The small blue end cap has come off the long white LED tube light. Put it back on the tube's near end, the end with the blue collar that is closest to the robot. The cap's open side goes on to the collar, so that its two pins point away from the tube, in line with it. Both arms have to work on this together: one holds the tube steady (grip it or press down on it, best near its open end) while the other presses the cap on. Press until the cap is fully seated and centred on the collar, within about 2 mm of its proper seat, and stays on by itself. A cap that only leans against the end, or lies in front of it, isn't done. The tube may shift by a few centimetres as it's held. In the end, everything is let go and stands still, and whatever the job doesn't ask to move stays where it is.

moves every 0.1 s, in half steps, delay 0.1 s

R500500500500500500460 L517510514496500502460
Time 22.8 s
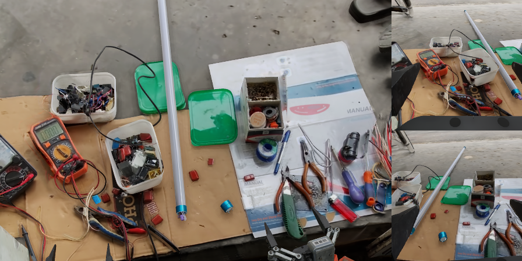C563 R546762340468525591595501532102e605740187 L447760326499522598600499501101e449743161

R500500500500500500460 L533520527490498501460
R500500500500500500460 L555524538486498499460
R500500500500500500475 L562524542486500499478e484540563
R500500500500500500487 L556518540488500499490e472532560
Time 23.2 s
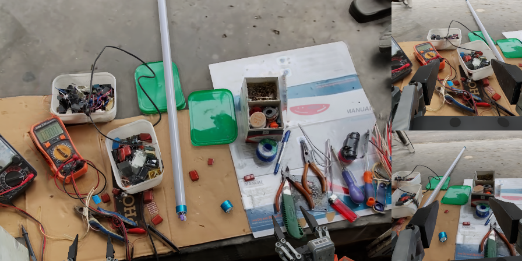C563 R546762340468525591595501532057e606740187 L453765331496530595600500504057e451748168

R500500500500500500495 L557522538486500501500
Re512496505 L562526540484500500500
Re514496505 L557522538486500499500e499534570
L554522540486500499500e492530578
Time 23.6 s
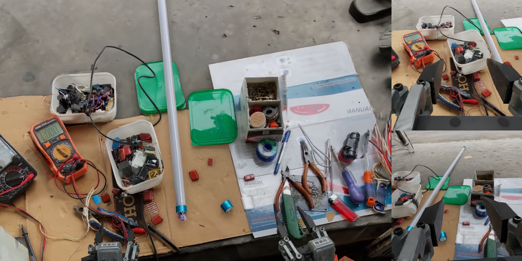C563 R546762340469525591595501532048e606740188 L463770339495540591600501505051e451756182

L560526542484500500500
L559522538484500498500
L557522538484500500500e382502635
L554522544481502506500
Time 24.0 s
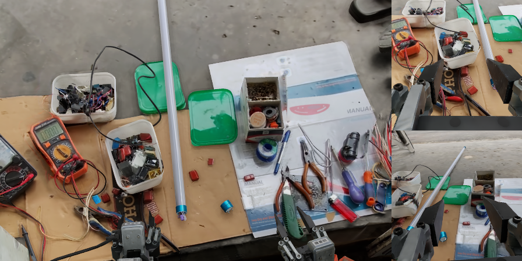C563 R546762340468525591595501532048e607740188 L472775346493551585600500508051e447760199

L554518540483504504500
L552520539484502502500
L554530540480500502500
L550522539482500502500e501482615
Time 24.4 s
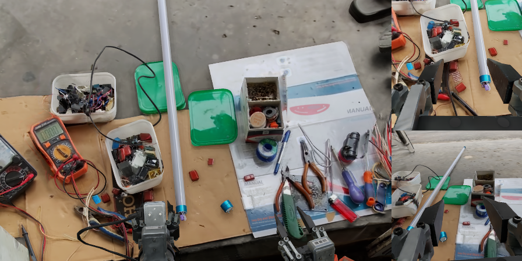C563 R546762340468525591595501532048e607740188 L482781353493563578600502508051e435759225

R493518505494498497500 L550522539482500502500e511478612
R487538511489494493500 L552526541478498502500
R487540513489494493500 L548524539480500502500
R484550517487492493500 L543524536480500502500e527470587
